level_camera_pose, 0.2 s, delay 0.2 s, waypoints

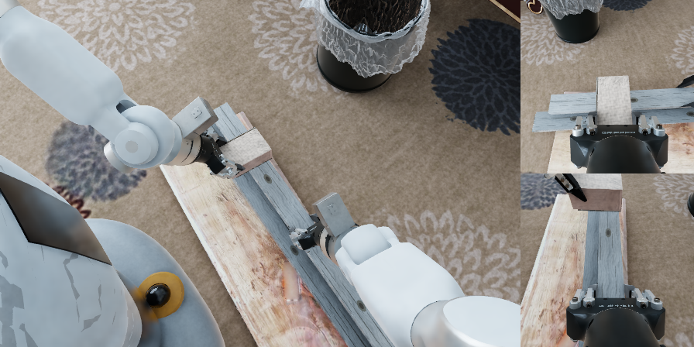R 86 1026 295, -27 87 41, 84 1 54, 48. L -52 957 416, 43 87 25, 51 -1 -86, 59. Camera 1128, 0 93 37, 100 0 0
R522757324473587541584501554048 L487739354543587525551499414059

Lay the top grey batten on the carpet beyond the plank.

R541762336473587542584499555004 L487739354543587525551500414048
